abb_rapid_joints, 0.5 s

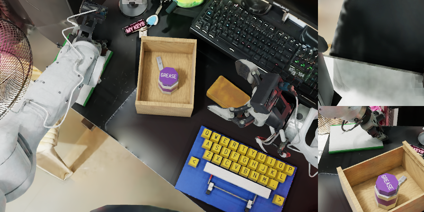R joints 23 -41 -56 -98 -14 -17 -39, 458 -80 306, 37 92 -10, 93 -38 0, 105. L joints 33 -76 -24 -31 40 16 -28, 630 283 21, 62 17 -77, -9 -96 -28, 67. Camera 186 4 1079, 25 4 -97, 17 -98 0
T_ROB_R: MoveAbsJ [22.5,-41.2,-55.5,-98.4,-13.6,-16.8,-39.5], vmax, fine, tool0;
T_ROB_R: g_MoveTo 105.4;
T_ROB_L: MoveAbsJ [32.8,-76.4,-23.7,-31.0,40.0,16.3,-27.7], vmax, fine, tool0;
T_ROB_L: g_MoveTo 67.0;

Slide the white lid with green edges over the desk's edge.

T_ROB_L: MoveAbsJ [33.9,-74.5,-23.9,-34.1,39.9,17.3,-28.4], vmax, fine, tool0;
T_ROB_L: g_MoveTo 67.7;
